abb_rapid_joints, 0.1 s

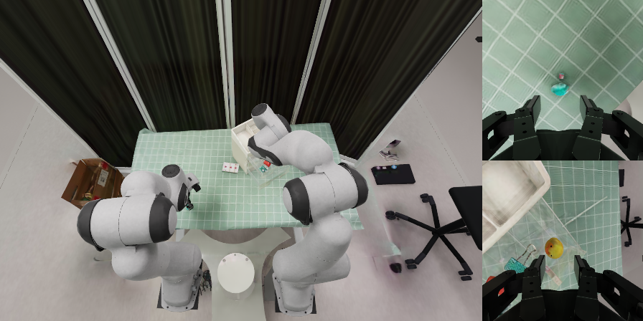R joints 4 9 10 -122 -31 121 -8, 542 -204 213, 2 -42 -91, -9 -90 42, 37. L joints 2 -10 1 -172 0 162 7, 307 264 74, -1 0 -100, -76 -65 1, 48. Camera -153 -15 1265, 51 1 -86, 3 -100 0
T_ROB_R: MoveAbsJ [3.9,8.5,9.8,-121.8,-31.0,121.3,-8.2], vmax, fine, tool0;
T_ROB_R: g_MoveTo 37.0;
T_ROB_L: MoveAbsJ [2.2,-9.7,0.6,-172.4,0.0,162.3,7.2], vmax, fine, tool0;
T_ROB_L: g_MoveTo 48.4;

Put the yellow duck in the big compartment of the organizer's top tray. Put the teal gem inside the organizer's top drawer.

T_ROB_R: MoveAbsJ [3.3,10.1,9.4,-122.9,-31.7,124.2,-7.5], vmax, fine, tool0;
T_ROB_R: g_MoveTo 37.2;
T_ROB_L: MoveAbsJ [2.2,-3.4,0.1,-171.6,-0.5,168.0,6.2], vmax, fine, tool0;
